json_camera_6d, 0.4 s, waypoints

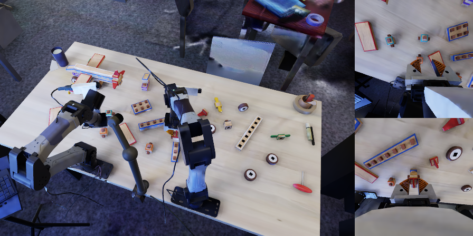R -4 73 1082, -1 58 82, 99 10 -5, 30. L -349 26 1099, -1 17 98, 100 -7 2, 50. Camera 1037, 0 -53 -85
{"right": {"position": [-0.004, 0.073, 1.082], "rotation": [0.111, -0.812, 0.573, 0.994, 0.098, -0.053], "gripper": 0.030}, "left": {"position": [-0.349, 0.026, 1.099], "rotation": [-0.069, -0.982, 0.174, 0.998, -0.066, 0.022], "gripper": 0.050}}

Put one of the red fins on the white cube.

{"right": {"position": [-0.004, 0.070, 1.083], "rotation": [0.107, -0.821, 0.560, 0.994, 0.096, -0.048], "gripper": 0.000}, "left": {"position": [-0.349, 0.026, 1.099], "rotation": [-0.073, -0.983, 0.170, 0.997, -0.071, 0.017], "gripper": 0.052}}
